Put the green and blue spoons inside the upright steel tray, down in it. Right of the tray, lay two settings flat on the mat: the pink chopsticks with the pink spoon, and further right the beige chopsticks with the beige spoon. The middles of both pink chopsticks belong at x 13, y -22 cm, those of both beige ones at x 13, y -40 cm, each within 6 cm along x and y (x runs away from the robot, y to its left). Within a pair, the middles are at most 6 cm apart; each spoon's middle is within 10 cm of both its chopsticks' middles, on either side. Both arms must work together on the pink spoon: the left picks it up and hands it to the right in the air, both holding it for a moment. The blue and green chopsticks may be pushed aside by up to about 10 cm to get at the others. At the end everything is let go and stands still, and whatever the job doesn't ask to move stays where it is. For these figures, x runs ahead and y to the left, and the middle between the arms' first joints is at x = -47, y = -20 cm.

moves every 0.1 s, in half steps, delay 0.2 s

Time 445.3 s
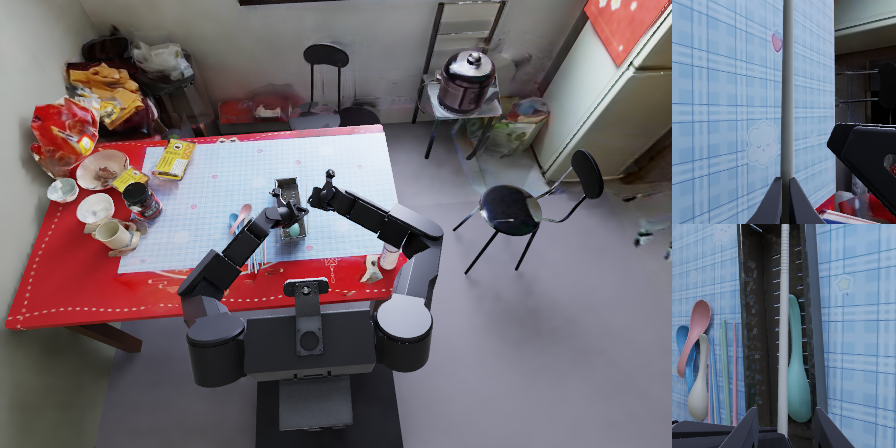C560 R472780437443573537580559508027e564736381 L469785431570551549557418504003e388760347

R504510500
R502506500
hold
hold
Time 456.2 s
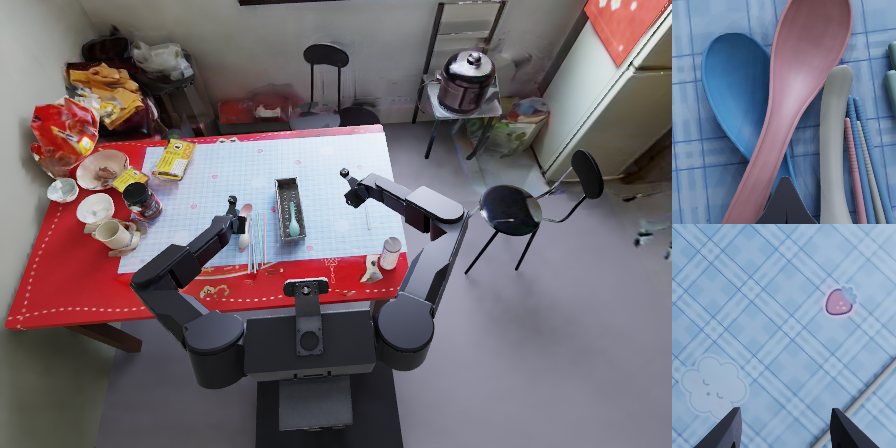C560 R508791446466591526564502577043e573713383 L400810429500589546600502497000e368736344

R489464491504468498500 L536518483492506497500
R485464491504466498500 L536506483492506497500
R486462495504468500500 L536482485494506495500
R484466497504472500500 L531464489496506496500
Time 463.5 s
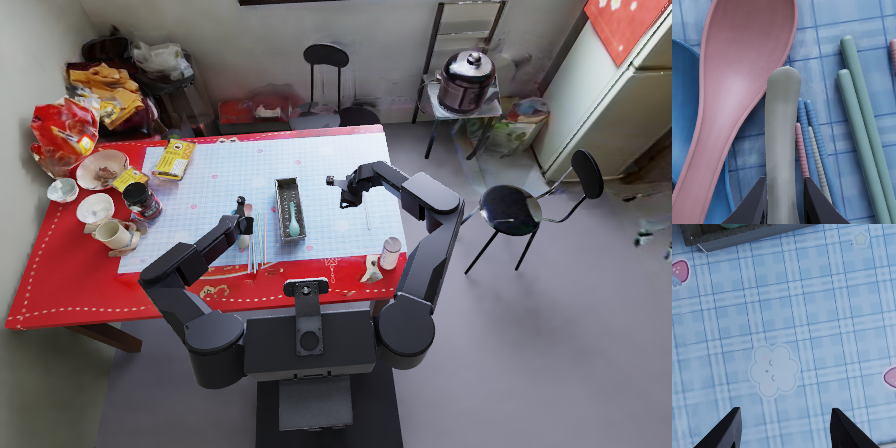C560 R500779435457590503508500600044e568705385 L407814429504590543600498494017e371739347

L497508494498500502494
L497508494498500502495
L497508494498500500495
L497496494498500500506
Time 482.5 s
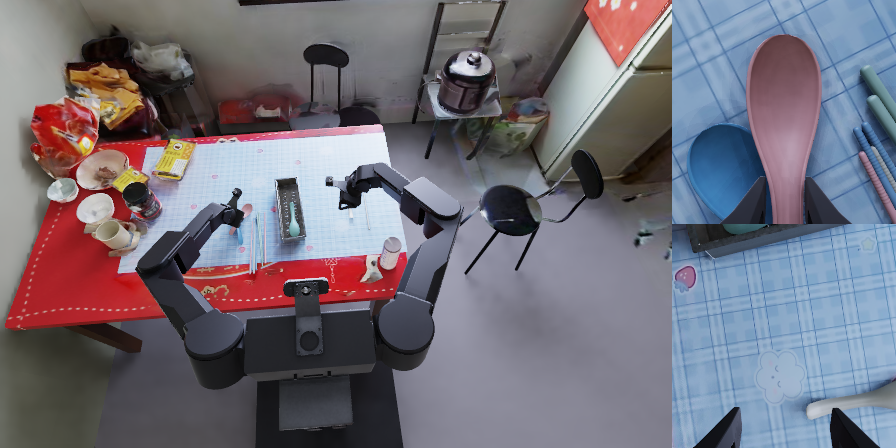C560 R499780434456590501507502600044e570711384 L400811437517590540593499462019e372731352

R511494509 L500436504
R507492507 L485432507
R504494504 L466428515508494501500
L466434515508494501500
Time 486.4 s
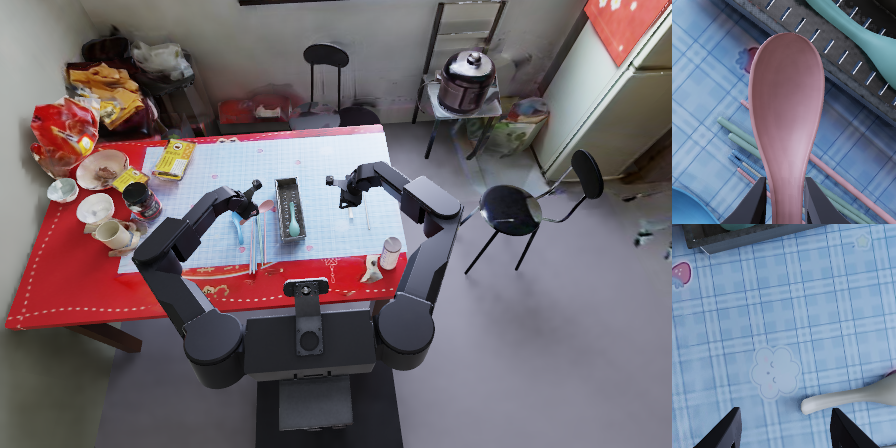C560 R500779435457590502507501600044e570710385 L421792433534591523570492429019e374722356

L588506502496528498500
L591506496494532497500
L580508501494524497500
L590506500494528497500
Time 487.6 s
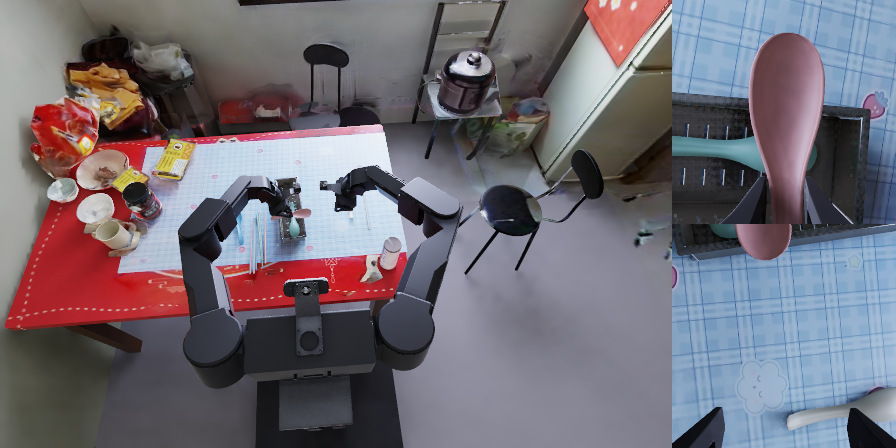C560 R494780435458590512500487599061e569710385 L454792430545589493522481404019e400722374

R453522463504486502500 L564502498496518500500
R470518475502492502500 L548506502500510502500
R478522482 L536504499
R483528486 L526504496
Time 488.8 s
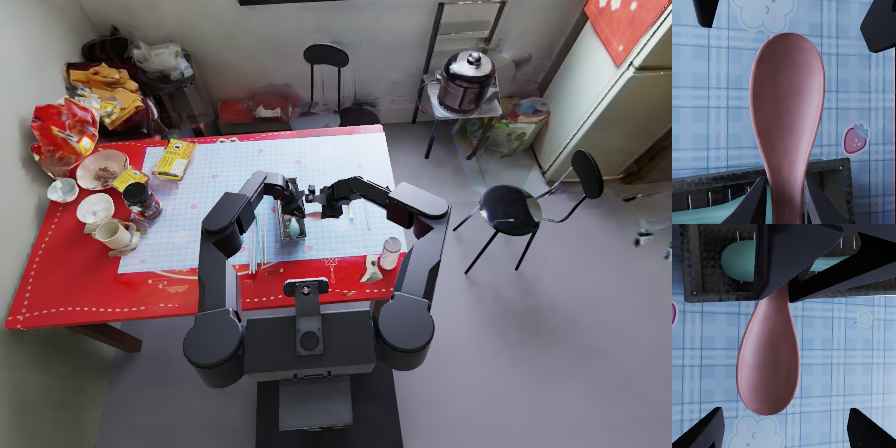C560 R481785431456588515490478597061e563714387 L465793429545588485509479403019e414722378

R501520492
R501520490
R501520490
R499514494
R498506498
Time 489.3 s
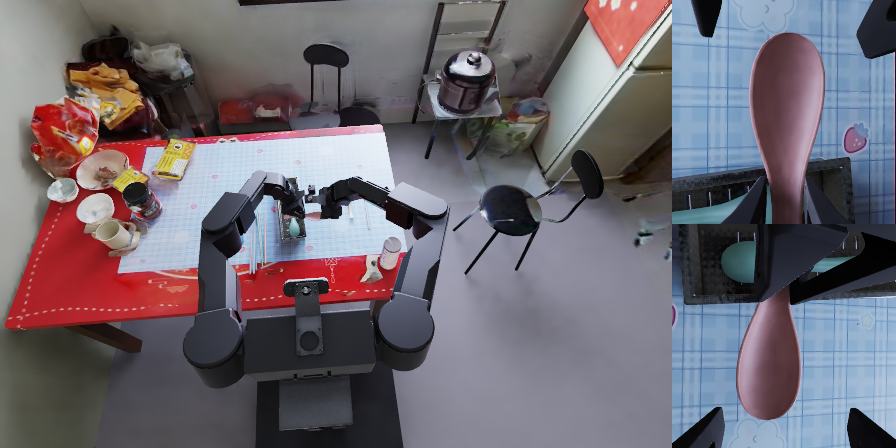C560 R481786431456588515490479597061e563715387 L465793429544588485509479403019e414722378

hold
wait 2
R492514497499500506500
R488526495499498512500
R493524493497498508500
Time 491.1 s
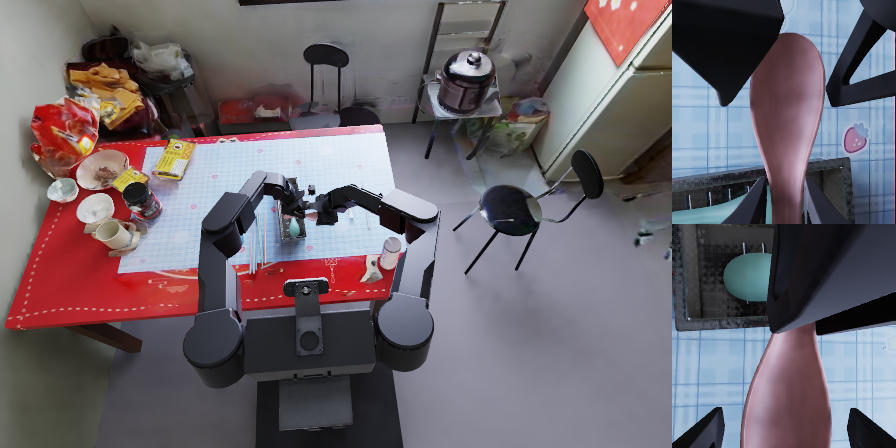C560 R477796430451586513491480597061e558721387 L465793429544588485509479403018e414722378

R502502500500500498492
R500500500500500498492
R498498498500500500492
R498498498500500500492
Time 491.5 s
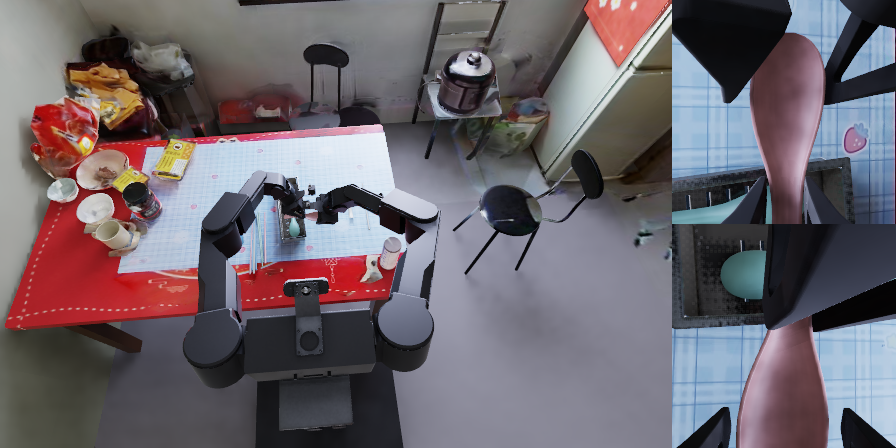C560 R477796430451586513491480597052e558721387 L465793429544588485509479403018e414722378

R500500500500500500492
R500498500500500500492
R498498498500500500492
R498498500500500500492
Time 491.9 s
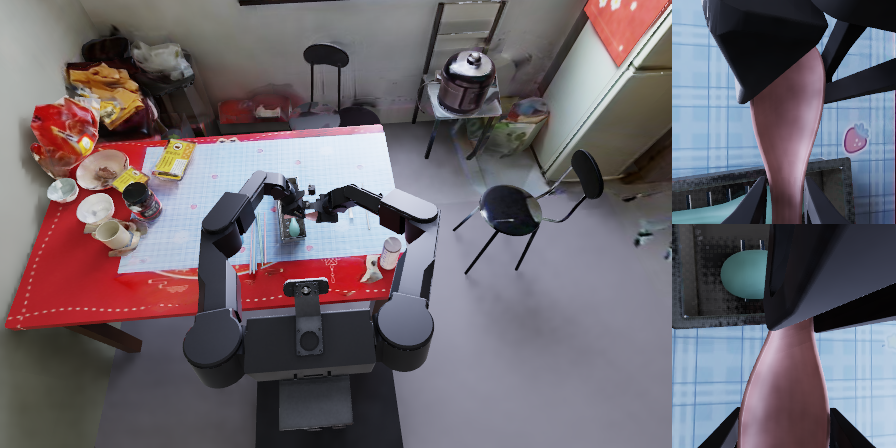C560 R477796430451586513491480597040e558721387 L465793430544588485509479403018e414722378

R500500502500500500492
R500500502500500500495
R498498500500500500506
hold
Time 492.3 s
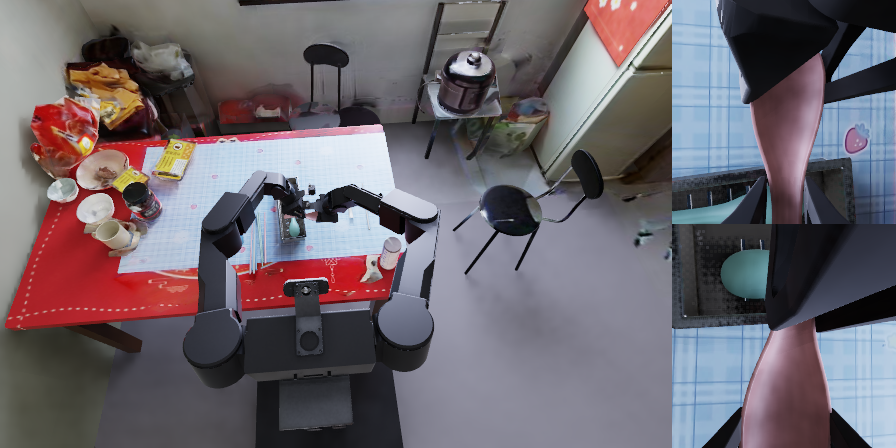C560 R477796430451586513491480597038e558721387 L465793430544588485509479403018e414722378

hold
hold
hold
L500500500500500500514
L500500500500500500514
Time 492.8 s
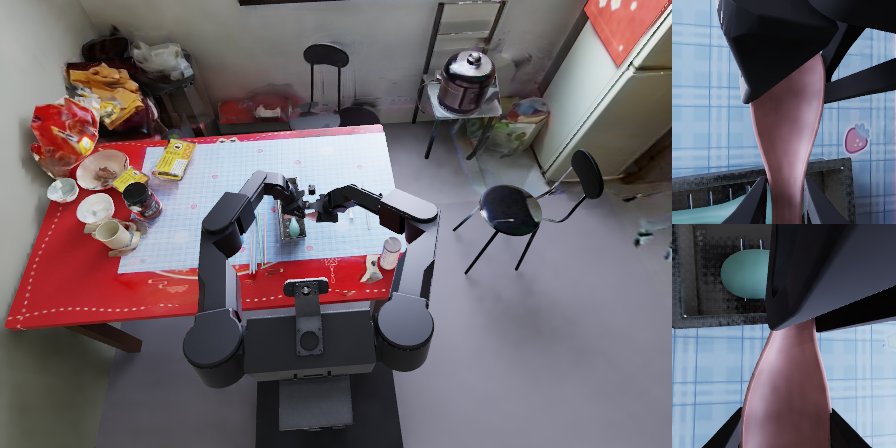C560 R477796430451586513491480597038e558721387 L465793430544588485509479403018e414722378

L500500500500500500509
hold
hold
hold
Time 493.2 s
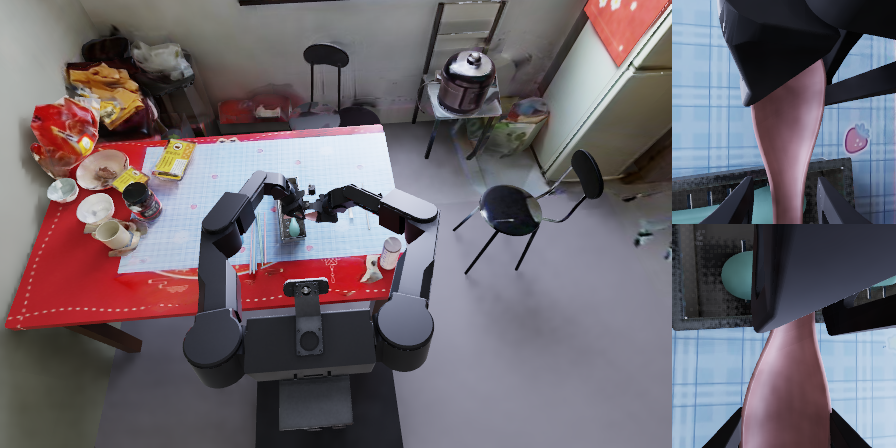C560 R476796430451586513490480597038e558721387 L465793430544588485509479403032e413722378

L478482502500496500506
L453464504500494500506
L441458505502494500500
R528504505498508500500 L417476508504474502500
R553506509498514502500 L415486506504462504500
R548506506496526502500 L423500483502464504500
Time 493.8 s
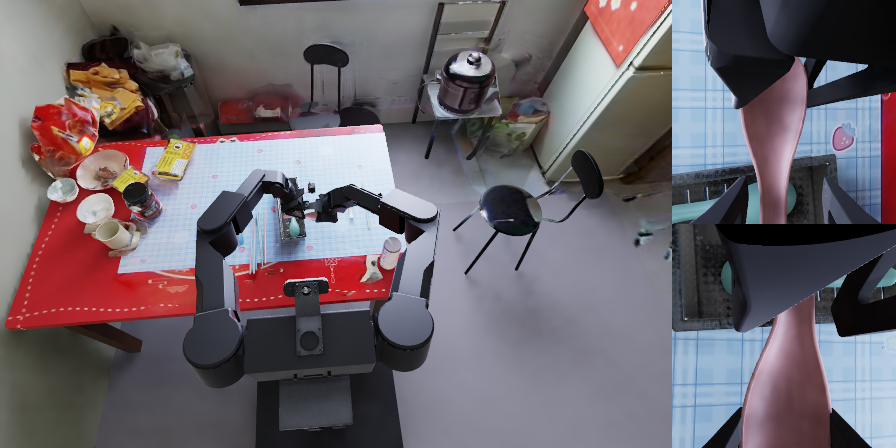C560 R476796430451586514491479597038e559721387 L464788430544589487513479403037e409720377

R532510503492536501500 L434504480502464504500
R501508488491532505500 L438504474502466500500
R491502489491530505500 L434510476502464502500
R493500489491530505500 L430508477502464502500
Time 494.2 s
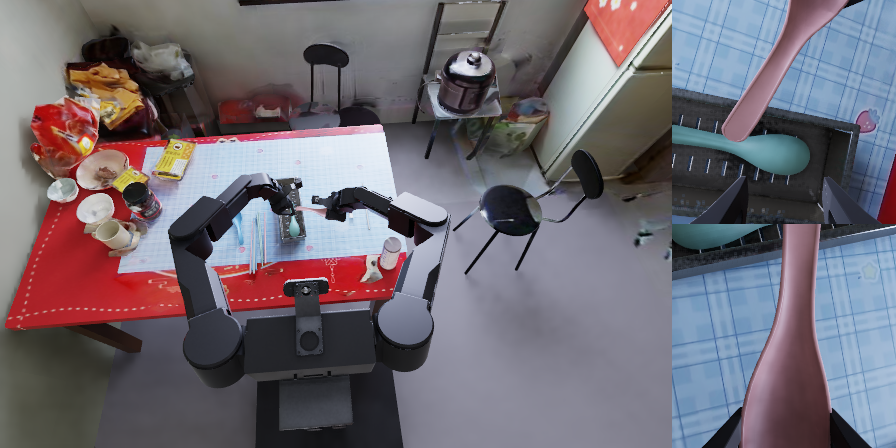C560 R486798435457587523513481597038e565723385 L454786430542591501539483410037e393719371

R498502496493532505500 L432504480502464502500
R497504492491532505500 L432504480502462502500
R503506494492534503500 L432506480504462502500
R502504496493532505500 L430506479504462504500
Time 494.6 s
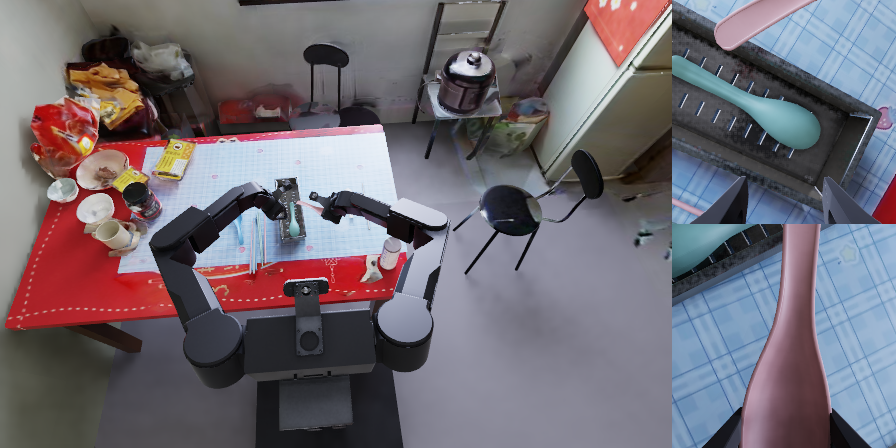C560 R485798435462588529537486592038e566727383 L446788428538591513562485423037e382720364

R498502496493532505500 L430506479502462504500
R498504496491534505500 L431504482502462504500
R496502496491532505500 L429504481504462504500
R494502495494532503500 L430504479504462504500
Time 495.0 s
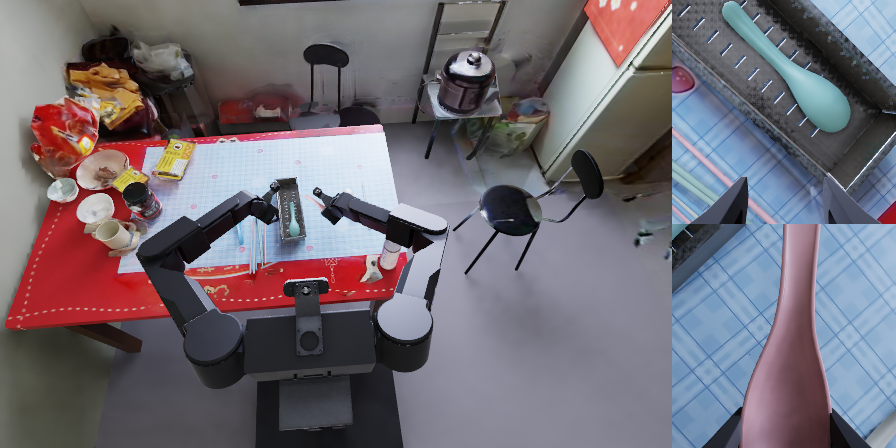C560 R489799436471589534561490578038e566731382 L437790426530592524581488442037e375722357

R486502495493532505500 L428504479502462504500
R487504493491530507500 L427504481504462504500
R492506495491532505500 L427504481504460504500
R496506498494534503500 L428506479502460504500
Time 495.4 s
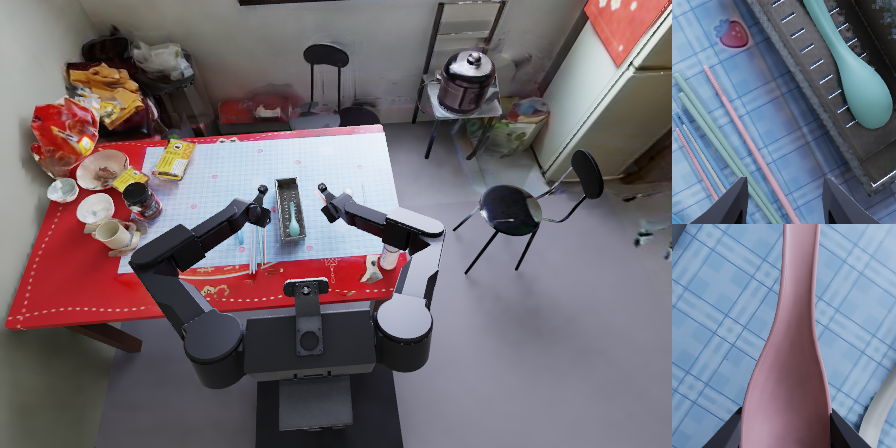C560 R491800437480591537582494557038e563735382 L428791424519592534595492468037e370724353

R492506497493534505500 L427504481504460504500
R492508495491534505500 L427504481504460504500
R496510498492534503500 L426504479502460504500
R498510502492534503500 L426504479502460504500
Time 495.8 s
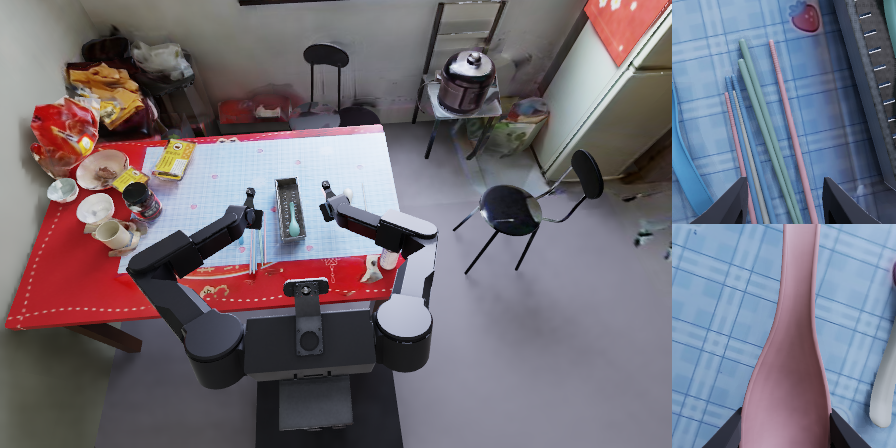C560 R491801438488592538593497537038e559738382 L421793422508592538600495492037e369727350

R502512502492536503500 L425502481503460506500
R504530502494526503500 L431508484502464504500
R504544502496512502500 L443512489502472504500
R510550501496510500500 L449512491502476504500
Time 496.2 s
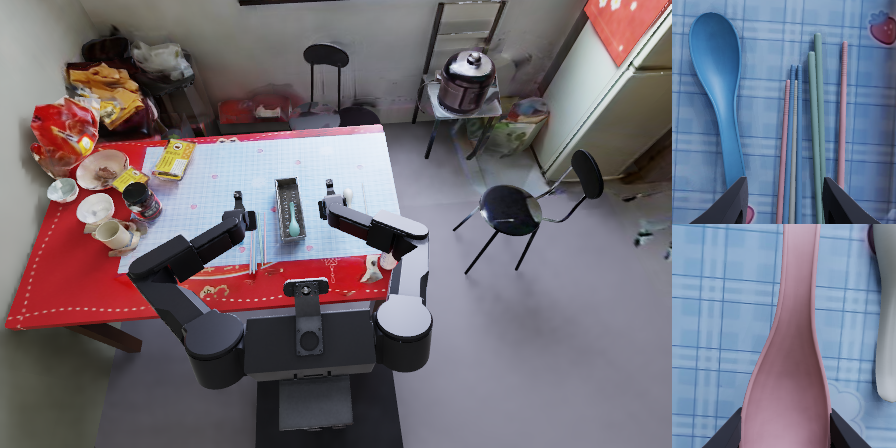C560 R491802438495593536599499515038e554740383 L412794421494591541598498517037e368729348

R508538501498506502500 L460516498500484502500
R502526500 L470520503500492500500
R500520498 L468522503500492500500
R500518498 L474520500498494500500
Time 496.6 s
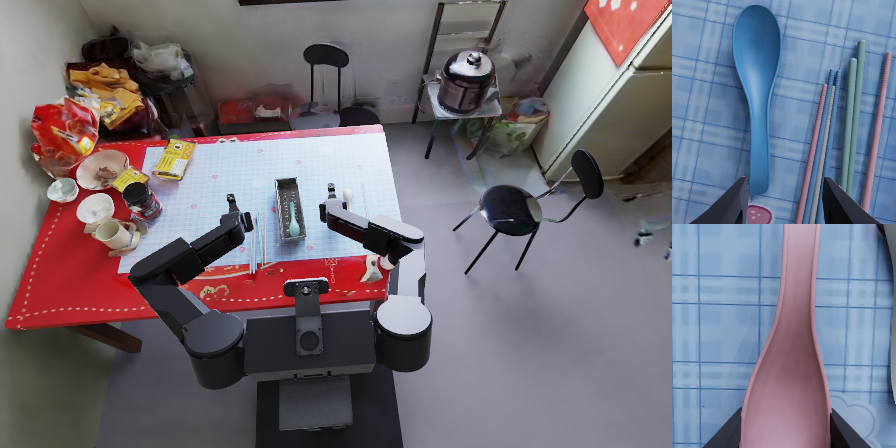C560 R492809438497594535599499511038e552744381 L407796420488590541596500528037e368732347

R498518498 L478516502
R498518498 L480516504
R500518498 L484518502
R500514498 L490516501
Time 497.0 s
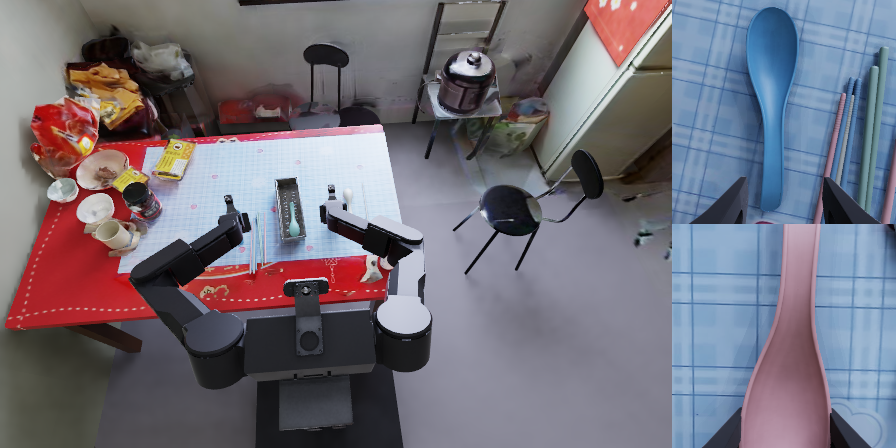C560 R492811439497593535599499511038e551745381 L404799421487590541595500530037e368733347

R500510496 L494510501
R498508498 L498504502
R498506498 L496504500
R498506496 L496504500
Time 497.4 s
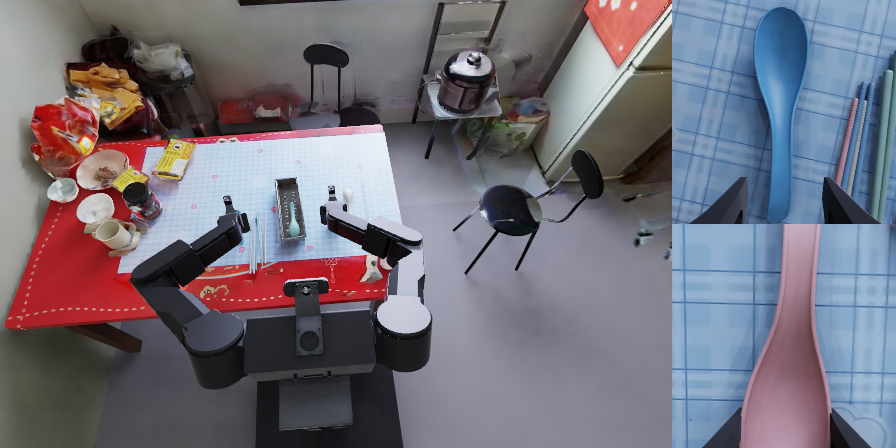C560 R492812439497594535599499510038e551746381 L403801421487590540595501530037e368734346

R498506496 L496504500
R500504498 L498504500
hold
hold
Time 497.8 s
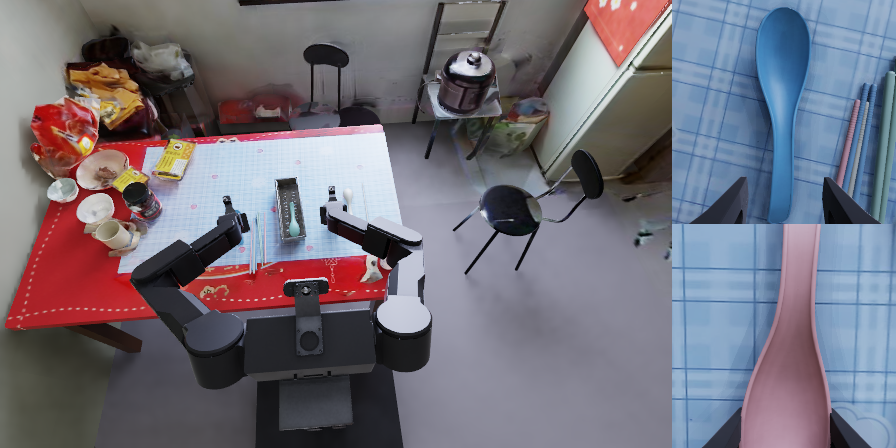C560 R492813438496594535600500510038e551747380 L402801421487591540595500531037e368734346

hold
R500502500498500500514 L502526502500500500495
R500502500498500500512 L503552506500500500495
R500500500500500498507 L501558506
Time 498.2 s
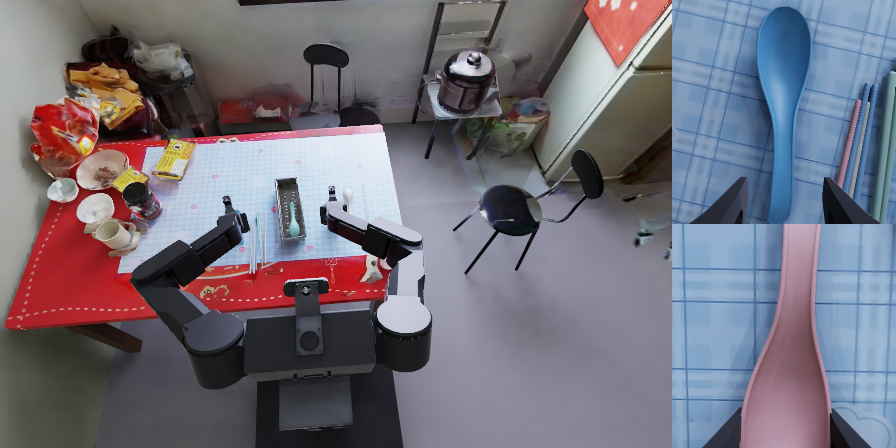C560 R492813438496594535600500510040e551747380 L402802422487590541595500531036e369735346

L495544510
L487524515
L485518511
R500468502 L490518503
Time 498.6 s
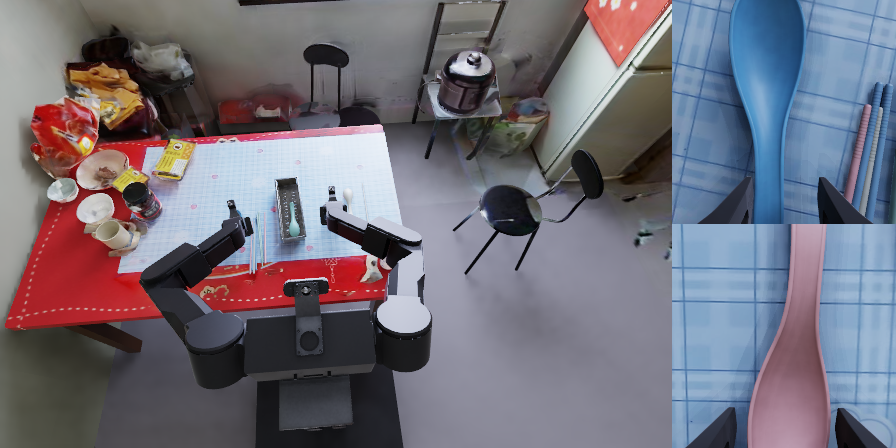C560 R492813438496594534600501510049e550747380 L403811424487591540595500530032e372739347

R500438502 L494512503
R497414510 L496508504
R504402518509498513495 L496506504
R522410518508500521495 L496506502
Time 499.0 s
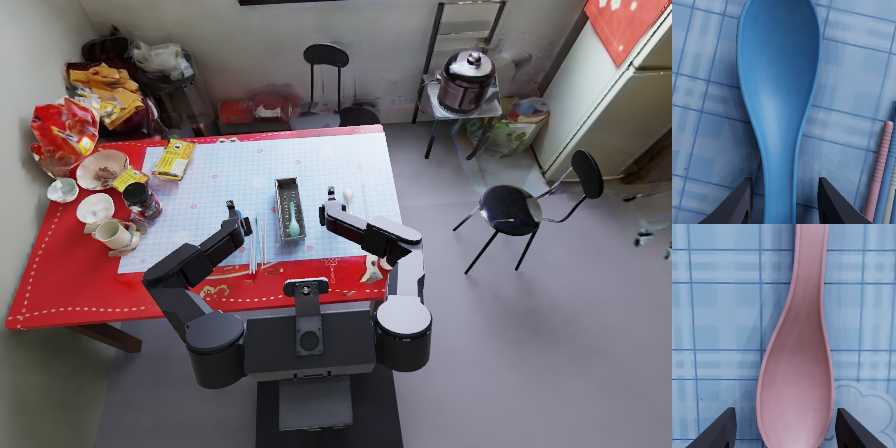C560 R491809436497595531600500509049e552745381 L401814425487591540595500531032e373740348

R537424515505502531492 L498504502
R535428517505502535492 L496504500
R533430515505504537492 L496504500500500500495
R534446505503502536492 L496504498500500500495
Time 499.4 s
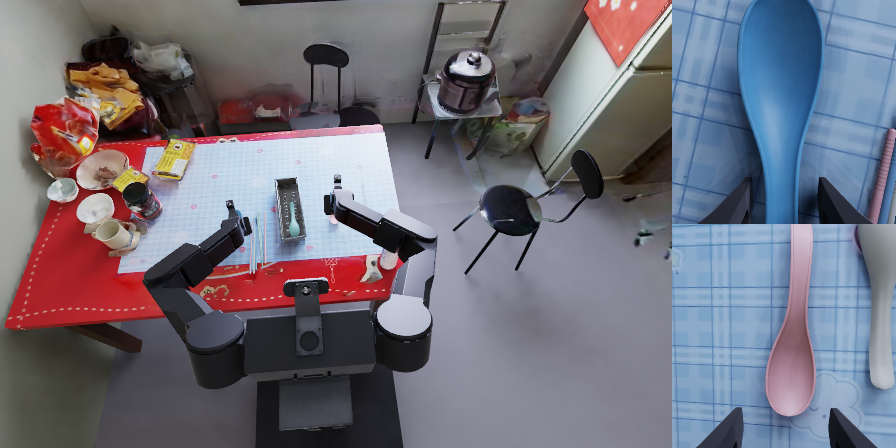C560 R494794439481592534598516509040e562740380 L401814426487591540595500531032e373741348

R536448505503502536493 L496504498498500500492
R539444510505504535500 L498504496498500500492
R539440512505504535500 L498504498500500502492
R537442508503504534500 L500504496498500500492
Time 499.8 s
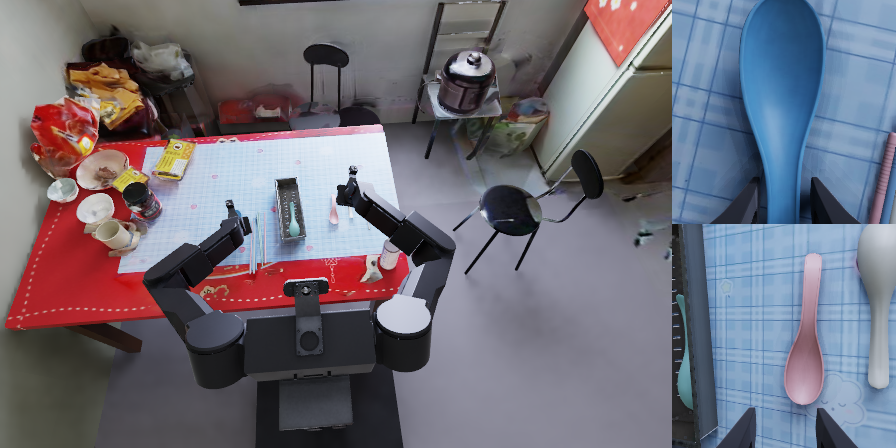C560 R499782441458584535590542508029e575742374 L400814426487590541595499531023e373741348

R529466507502504518500 L502504496498502500492
R516488503 L502502496500502500493
R502496498 L502502496500502500495
R502496498 L502504496498502500495
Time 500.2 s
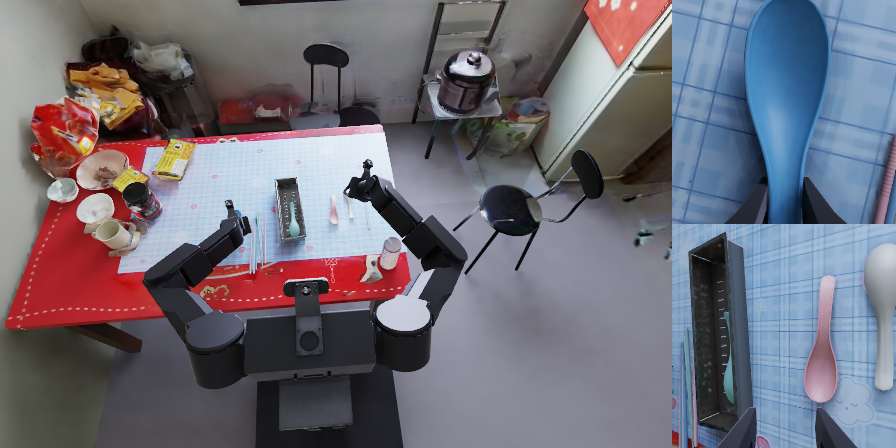C560 R505774443445575537582557507029e582744368 L400814426487590541595500532016e373741348

R502496498 L502502496498500500506
R502496498
L498488500
L494476501
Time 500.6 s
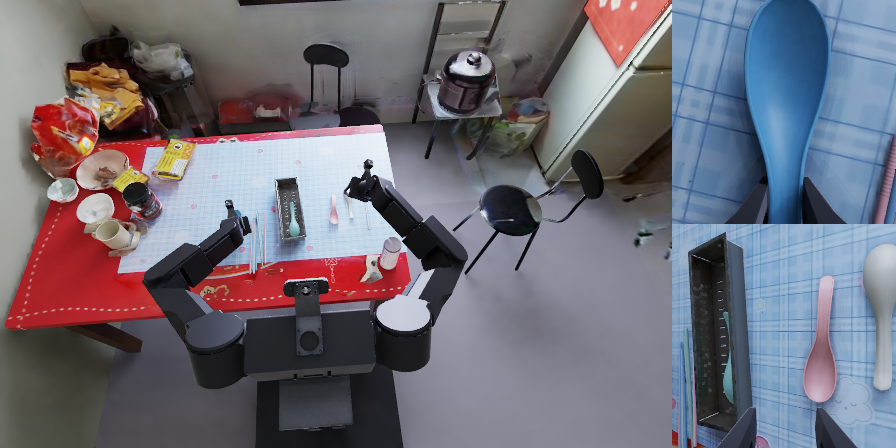C560 R505774443444575537582557507029e582744368 L400814426487590541595500532016e373741348

L488452503
L486440503
L485434509506502503500
L470444503504498504500
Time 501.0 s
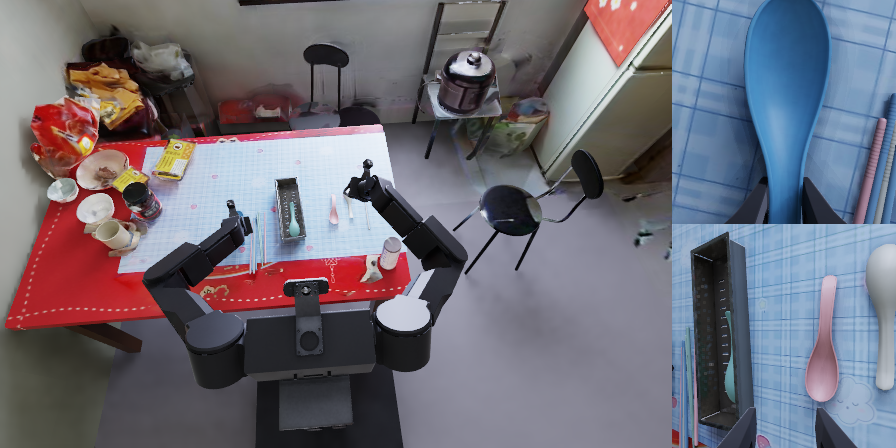C560 R505774442444574537582557507029e582744368 L403812425489592538595498530016e373740348

L456458496501496506500
L454462498503496506500
L458464498503494506500
L460466496501494506500
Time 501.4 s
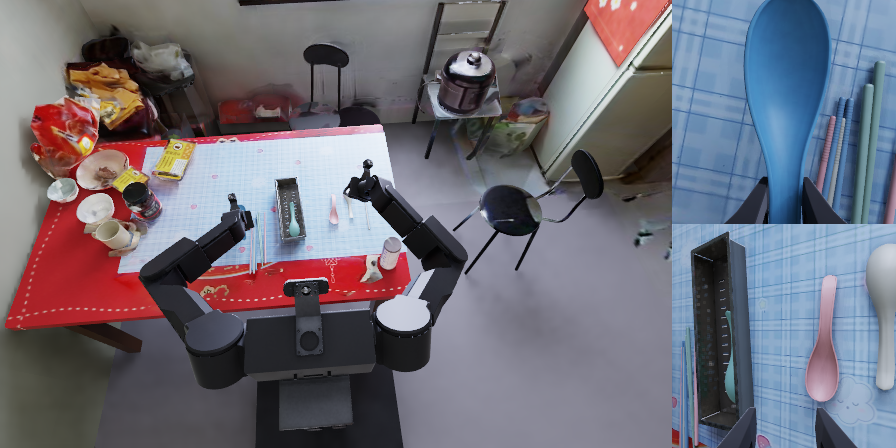C560 R505774442444574537581557507029e582744368 L406804426491591539596497528016e372736349

L462468496501496506500
L458468498503496506500
L456470496501494506500
L456474496501494506500
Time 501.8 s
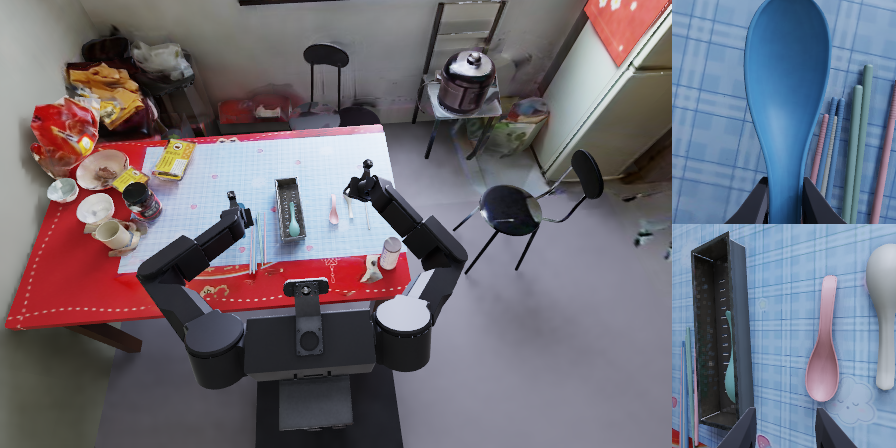C560 R505774442444574537581557508029e582744368 L406801426491591539596497528016e371734350

L460478498504496504500
L460484496502496504500
L456486496501494506500
L456486498501494506500
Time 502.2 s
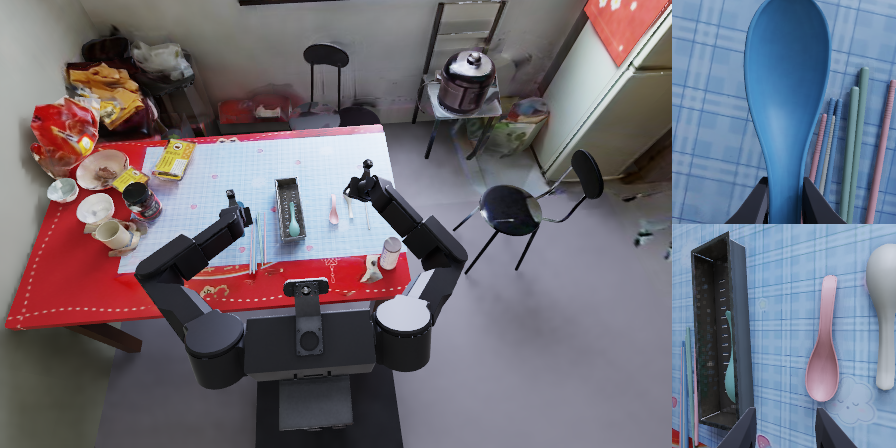C560 R505774442444574537581557508029e582744368 L406799426491592539596497529016e370733349

L458486498502494504500
L468488497502496504500
L484494499
hold
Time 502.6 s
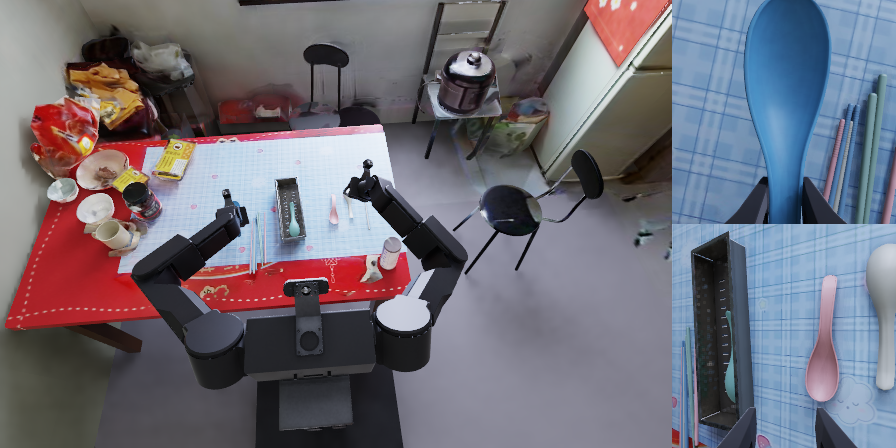C560 R505774442444574537581557508029e582744368 L402798426489591539595498530016e369732348

hold
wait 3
L523500516500502500500
L551500533500508500500
L576500545500512498500
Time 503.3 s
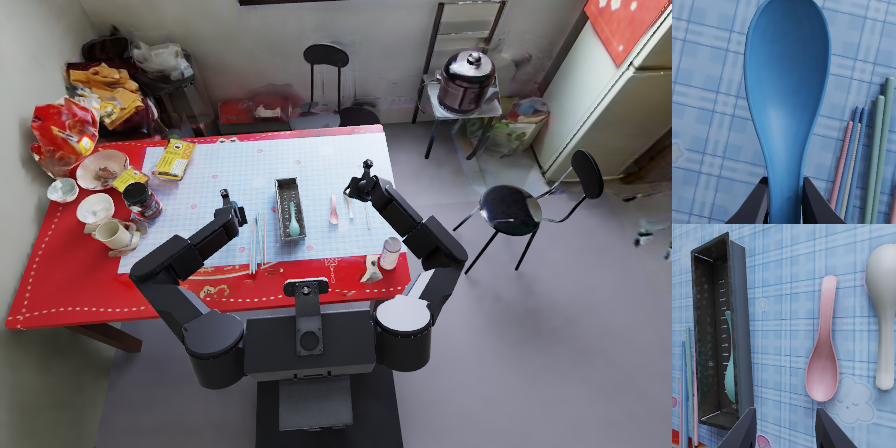C560 R505774442444574537582557507029e582744368 L401797426488591539595500530016e369731349

L579504538500510496500
L591506537500512496500
L587508540500512498500
L598506549500514498500
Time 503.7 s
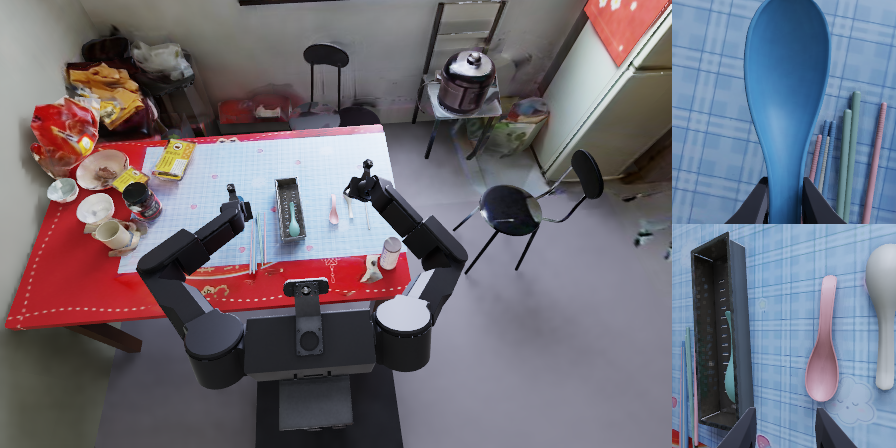C560 R505774442444574537582557507029e582744368 L406796431489591540596500527016e373730353

L585504536498512498500
L579504536498510498500
L581504540500510498500
L598504547500514498500
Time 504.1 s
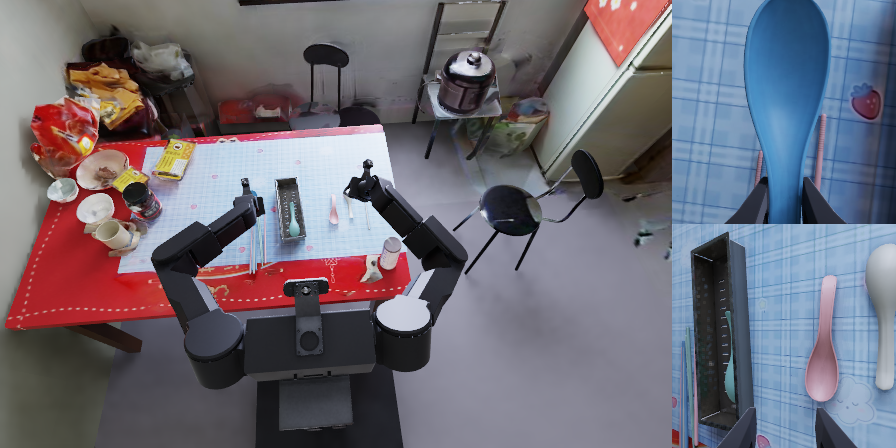C560 R505774442444574537582557507029e582744368 L417796437491591541598500521016e381731360

L587502534500512496500
L577502531500508498500
L581504538498510498500
L600502546500514498500
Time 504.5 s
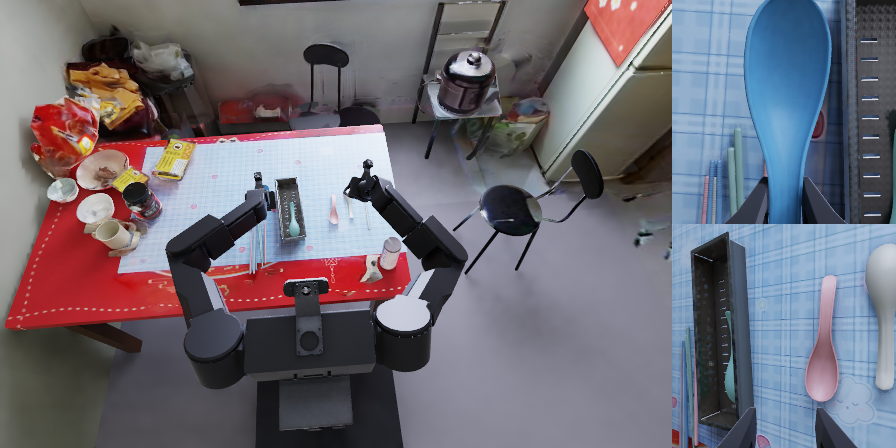C560 R505774442444574537582557507029e582744368 L427796444494591541599500516016e390731366

L589498532500512498500
L576518527498510500500
L571536531500508500500
L568532524498506498500
